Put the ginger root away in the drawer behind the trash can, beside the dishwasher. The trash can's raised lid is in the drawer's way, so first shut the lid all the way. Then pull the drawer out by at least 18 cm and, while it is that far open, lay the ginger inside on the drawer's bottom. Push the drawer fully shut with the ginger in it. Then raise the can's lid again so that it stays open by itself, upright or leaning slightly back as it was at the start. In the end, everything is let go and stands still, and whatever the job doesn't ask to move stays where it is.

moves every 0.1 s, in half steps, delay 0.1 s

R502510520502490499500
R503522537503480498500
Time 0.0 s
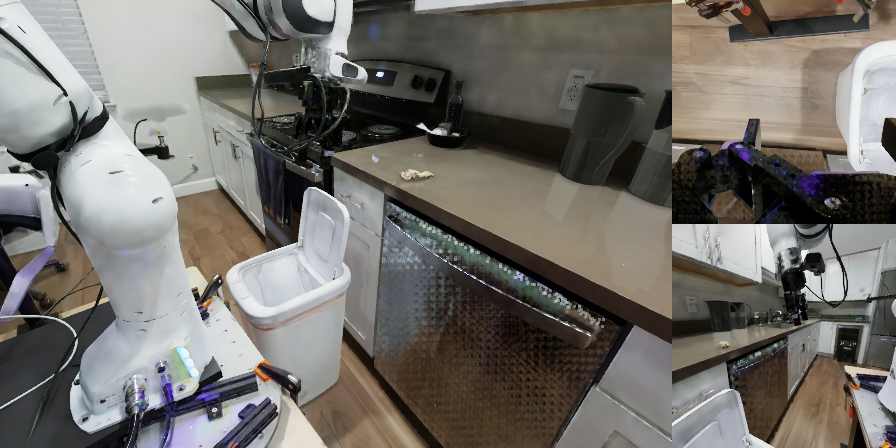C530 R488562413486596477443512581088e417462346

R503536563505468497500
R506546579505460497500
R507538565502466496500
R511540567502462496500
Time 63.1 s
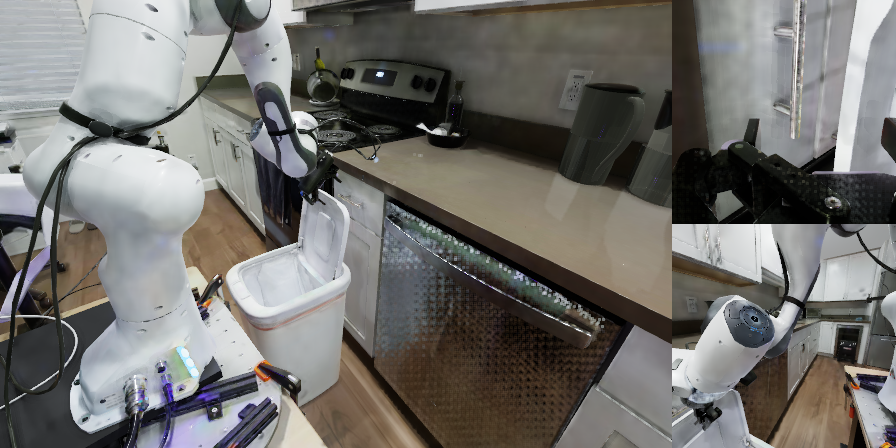C530 R499615503558571540442571460087e449486404

hold
hold
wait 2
R484478488
R470458480501500502500
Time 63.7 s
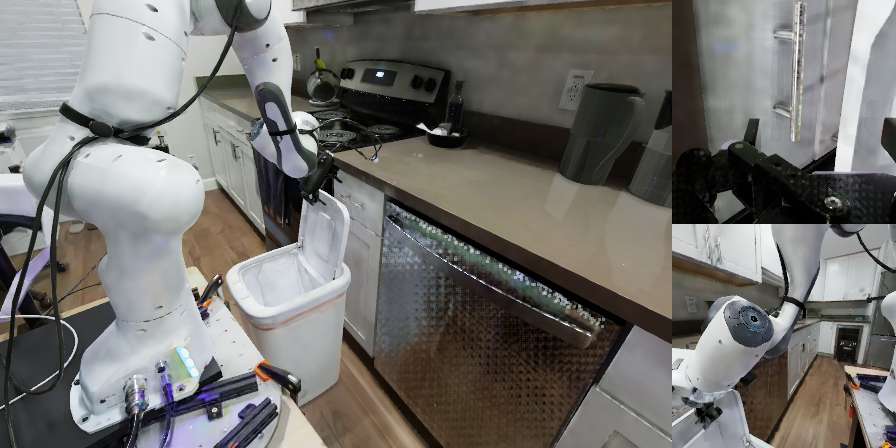C530 R500616503558571540441570460087e448485403

R449428462499500503500
R433398446498500504500
R422380432
R419372422497500502500
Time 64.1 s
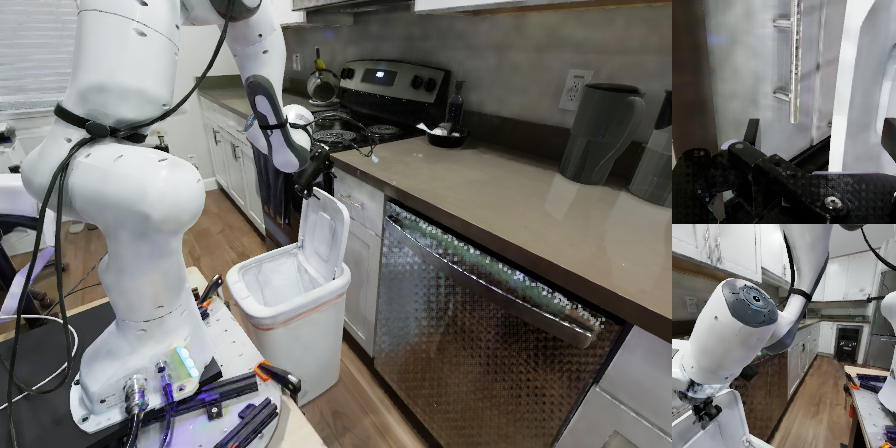C530 R494609502556573539439569460087e446481399

R428390422
R439408425496500500500
R462442437
R480468449
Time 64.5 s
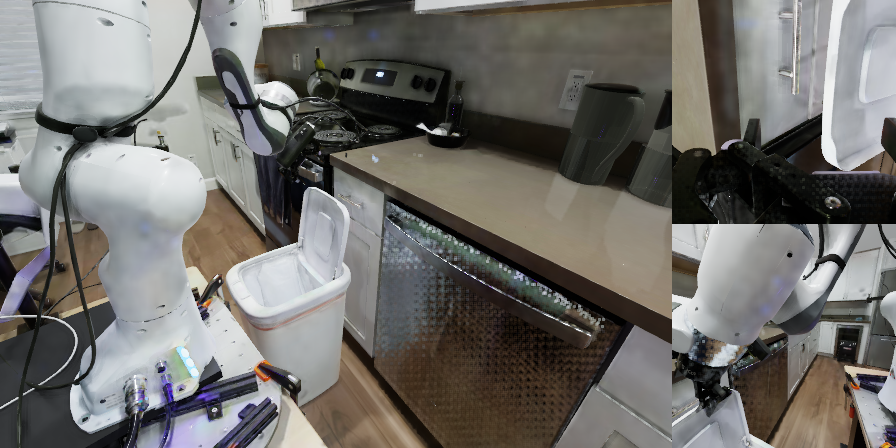C530 R483593496553574540438567459087e439471386

R492486461495502496500
R497494470495502496500
R497496474495502496500
R500492479
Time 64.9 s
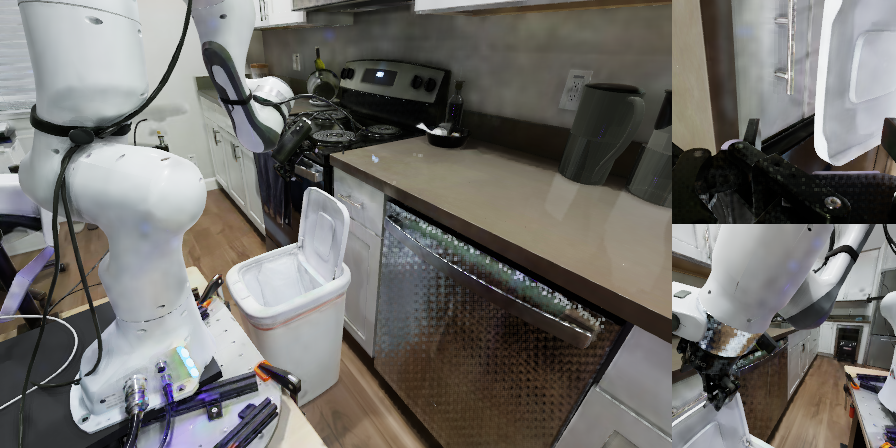C530 R482592493553575539438566458087e438469383

R501490486
R502490492
R504494495
R503498498
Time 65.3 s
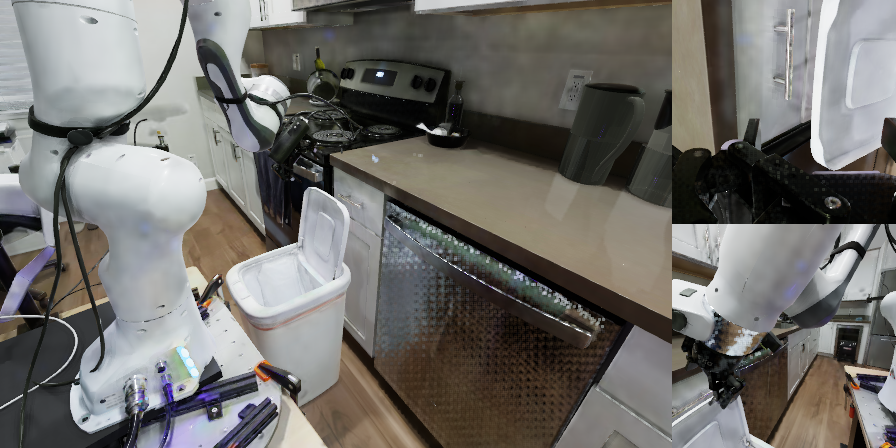C530 R482591491555574538439567458087e437468381

hold
R502504503
R500504504
R499504505
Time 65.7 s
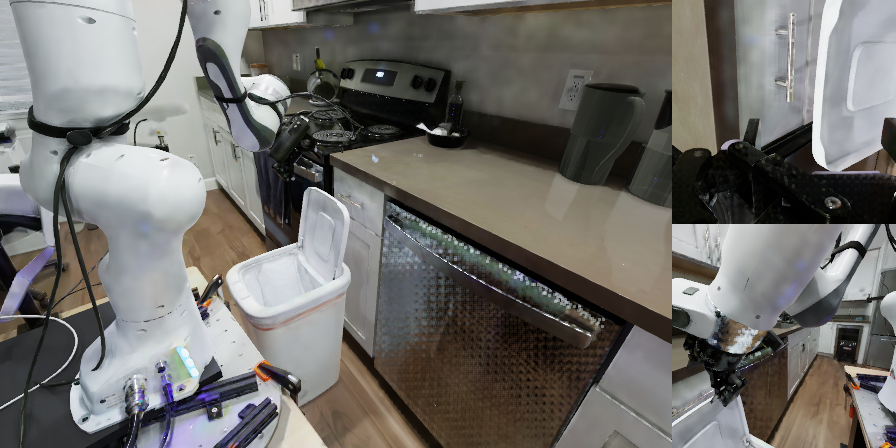C530 R482591490555574538439567458087e437468380

R499504505
R500504504
R500504504
R500504504
R500504504
R500504504
R500504504
R500502504
R500500504
R500500504
R500500504
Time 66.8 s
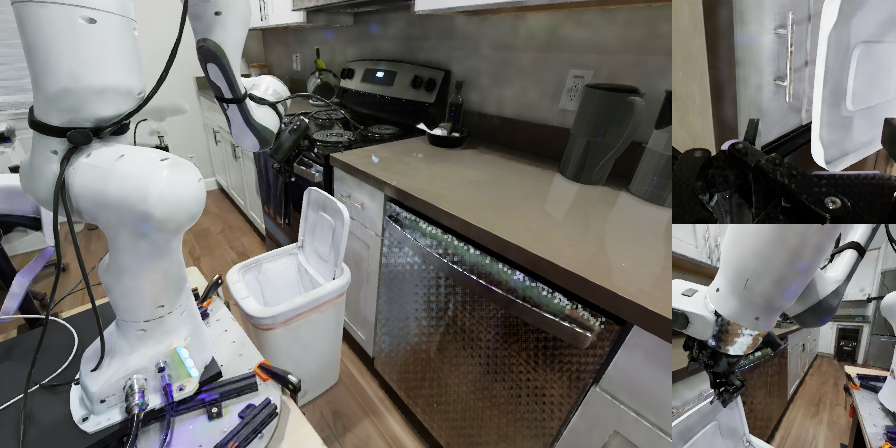C530 R482591490555574538439567458087e437468381

done
